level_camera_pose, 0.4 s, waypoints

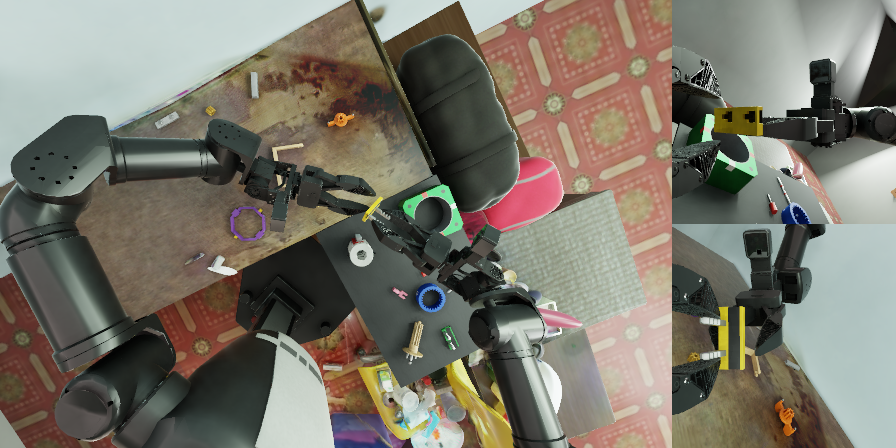R 102 641 -55, -80 27 54, 55 68 48, 39. L 76 654 -16, 97 11 -23, -24 68 -69, 43. Camera 819, 0 99 -11, 100 0 0
R526660236420527554555568548039 L519664246597511477476568431043

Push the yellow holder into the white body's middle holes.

R526660236420528554556567549000 L521664246597511476475568431043
